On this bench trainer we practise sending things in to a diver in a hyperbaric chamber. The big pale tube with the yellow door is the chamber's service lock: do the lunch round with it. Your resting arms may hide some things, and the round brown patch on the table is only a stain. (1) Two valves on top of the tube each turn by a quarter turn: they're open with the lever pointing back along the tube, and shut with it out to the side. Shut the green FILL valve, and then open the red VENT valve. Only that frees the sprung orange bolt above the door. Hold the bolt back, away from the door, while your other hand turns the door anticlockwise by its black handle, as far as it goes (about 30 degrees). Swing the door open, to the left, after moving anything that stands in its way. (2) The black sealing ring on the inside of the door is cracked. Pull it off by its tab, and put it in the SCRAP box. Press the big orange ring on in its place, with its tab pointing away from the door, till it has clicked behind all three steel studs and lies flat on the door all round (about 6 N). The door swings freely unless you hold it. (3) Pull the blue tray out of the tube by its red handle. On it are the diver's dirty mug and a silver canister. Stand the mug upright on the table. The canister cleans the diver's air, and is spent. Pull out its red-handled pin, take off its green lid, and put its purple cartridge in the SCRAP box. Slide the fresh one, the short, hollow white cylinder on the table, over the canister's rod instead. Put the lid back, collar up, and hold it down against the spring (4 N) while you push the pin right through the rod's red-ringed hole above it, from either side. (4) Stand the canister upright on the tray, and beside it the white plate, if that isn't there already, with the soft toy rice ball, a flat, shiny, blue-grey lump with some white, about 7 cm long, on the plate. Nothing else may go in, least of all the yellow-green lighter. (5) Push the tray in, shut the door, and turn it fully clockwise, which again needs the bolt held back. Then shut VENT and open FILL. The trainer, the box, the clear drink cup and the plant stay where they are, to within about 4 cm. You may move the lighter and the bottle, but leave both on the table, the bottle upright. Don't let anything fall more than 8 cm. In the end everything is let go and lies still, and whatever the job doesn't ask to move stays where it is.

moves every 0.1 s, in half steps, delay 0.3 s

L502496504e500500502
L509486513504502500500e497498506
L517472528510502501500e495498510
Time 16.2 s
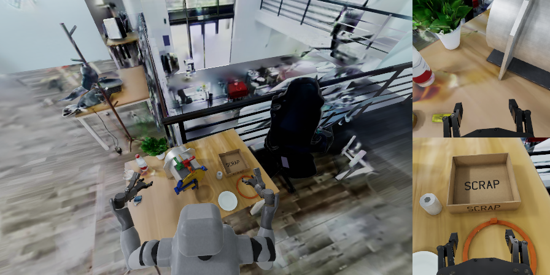C549 R574777389474558577595503530072e576768265 L386777384530556577594497466073e401762265

L528458541514504502500e494496515
L538442553518504502500e491494523
L548426562522506502500e489492529
L557416565524506503500e488488535
L563404565524506501500e486486537
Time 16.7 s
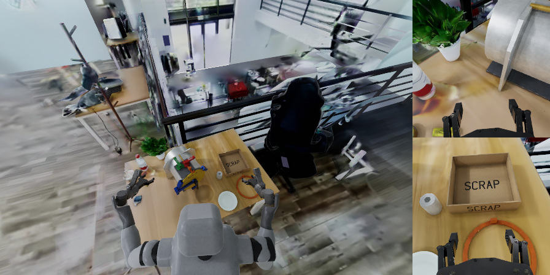C549 R574777389474558577595503530072e576768265 L390771390531550581594499465073e400762267

L573396564526506499500e483482540
L580388563528506499500e483480542
L586386556527506497500e483476544
L589384548525506493500e481472544
L592388538523504492500e481470544
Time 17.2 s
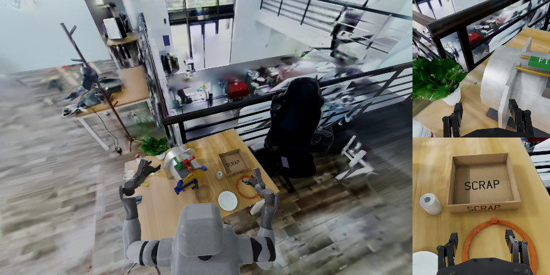C549 R574777389474558577595503530072e576768265 L406748406534531589592507462073e397758276

L591394530519504492500e481466544
L590402522515504490500e481462544
L583414515511500489500e481460540
L580430509507500491500e482458538
L574444504503500490500e480456536
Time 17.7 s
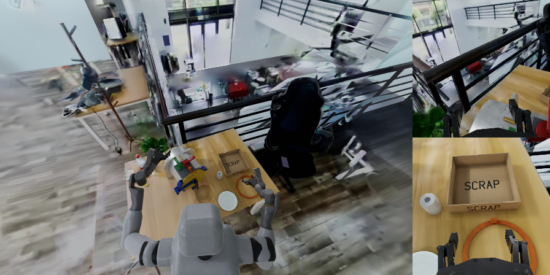C549 R574777389474558577595503530072e576768265 L428720417538510592592506461073e392751287

L564460499497496492500e480452532
L557480496491494493500e481452528
L547496493489492495500e483452524
L533512490484490496500e482452520
L524526485480488498500e482452516
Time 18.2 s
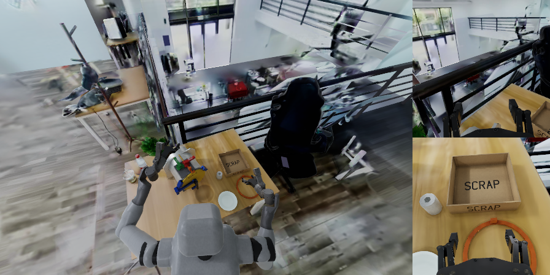C549 R574777389474558577595503530072e576768265 L445706419536505593593496464073e388740296

L512536483480486502500e484454514
L502546480477484506500e485456510
L491554475475484505500e485458506
L483556470475484507500e486460502
L473558467475482509500e488464503
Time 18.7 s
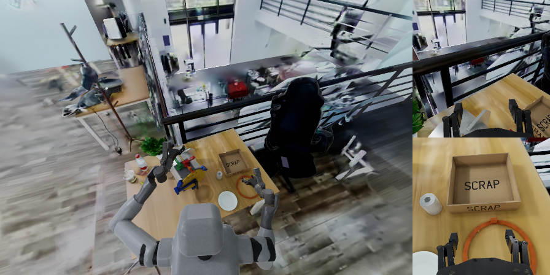C549 R574777389474558577595503530072e576768265 L451713416525521594597488477073e383729300

L469554466477482510500e490466501
L468552464477482512500e490470499
L466548464479484512500e492472499
L468540466483486510500e492476495
L469534468485488508500e492482495
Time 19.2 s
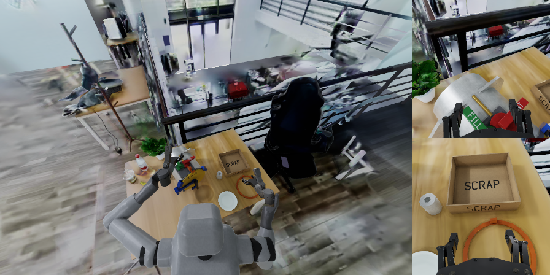C549 R574777389474558577595503530072e576768265 L445728408507545589600491496073e380719301

L477526473487492507500e494486495
L482518480489494505500e496488498
L489510489494496503500e498492500
L494504495e500498500
L498500500
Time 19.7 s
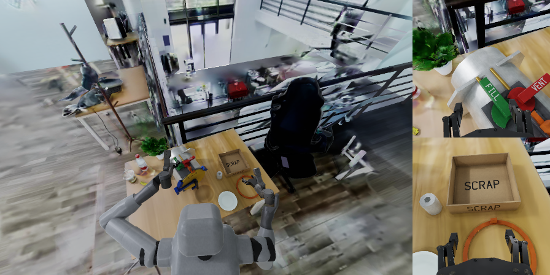C549 R574777389474558577595503530072e576768265 L438738400494558582600499508073e379715300

hold
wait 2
R478490500502488502489 L510508523498498500460
R458478499502476502489 L521518545494498499460
R450470498502472502481 L538530577490498499460
R450464500504472502487 L545536600486498498460
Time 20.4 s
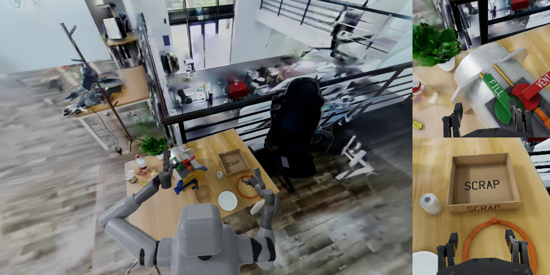C549 R573777389473558577595504531070e576768265 L437739400492559580600500509067e380714302

R450460498506474503480 L539548581488498497471e555488564
R450458497506474503486 L524552555494498497487e536488538
R448458496506474503480 L494546519
R450456497508476503487 L478538496
R450456497508476503481 L456522477
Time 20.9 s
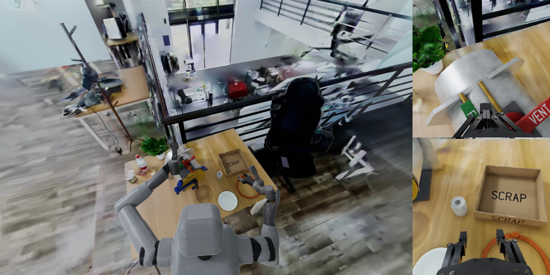C549 R560769388453554570585505553042e584765269 L446748418493566575599499511000e391715316

R450458497506476501487e535478526 L447510468
R450460498506476501485e541474531 L448506458
R450462500506476501491 L455506449e457480451
R443464502506476501489 L470504440e461480451
R441464504506476501495 L477504437
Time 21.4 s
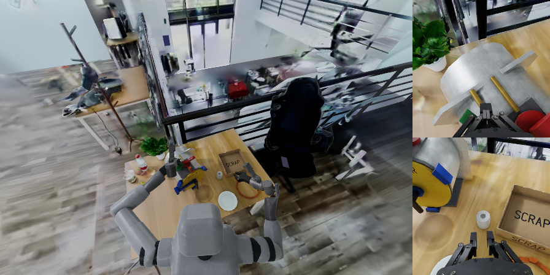C549 R546758386437549560570504571013e590762276 L438753415493566575599499511000e387715311

R439468503504474502500e527470545 L495506439
R439472505504474502500e529464549 L507508440
R441482510504474498500 L510508463
R434480511504472500500 L506506485
R430480512504472502500 L500490496
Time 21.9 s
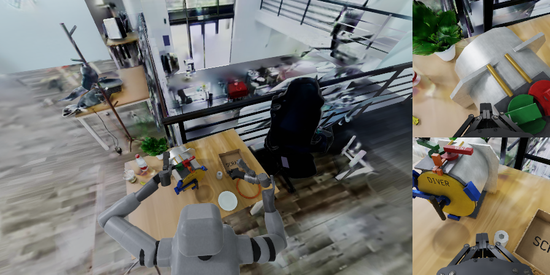C549 R531749386424545546553502585000e595756286 L432753402492566575599499512000e378712300

R428482514502472502500e499464568 L498476500
R430488514502472502500e501458566 L497464506e500474504
R440494517502474500500 L493460509e500472504
R465496510500486500500 L493474507
R487496505 L496492504
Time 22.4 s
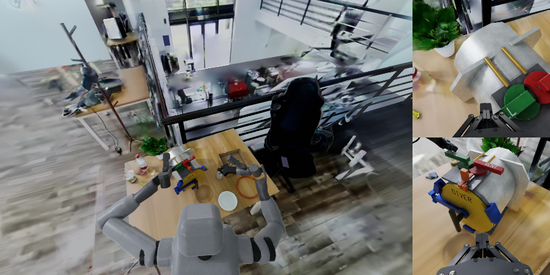C549 R514745388413543526530501596000e595750301 L433751399493567574599499511000e377711299

hold
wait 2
L525500507
L553500516
L595500529
L617500535
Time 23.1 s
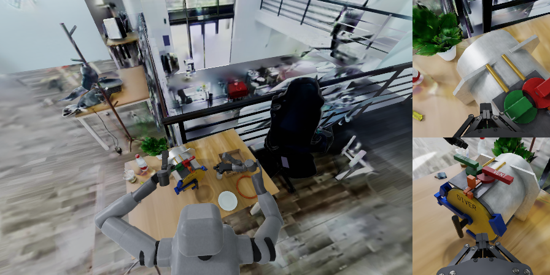C549 R508745390411542519521500598000e593746308 L433746400492566574599499511000e379708301

L633498539e590480598
L633498539e599470591
L616502539
L607514534500502502500
L558534522
